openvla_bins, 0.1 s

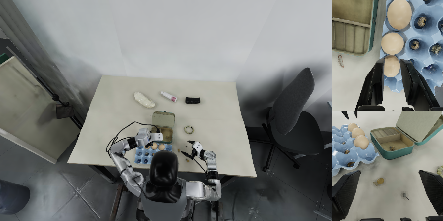R 129 239 1105, -81 -25 53, 53 -70 48, 82. L -93 213 1095, 18 48 86, 7 87 -49, 21. Camera 1119, 1 -56 -83

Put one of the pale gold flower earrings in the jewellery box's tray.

128 128 128 128 128 128 255 120 136 125 124 124 145 66
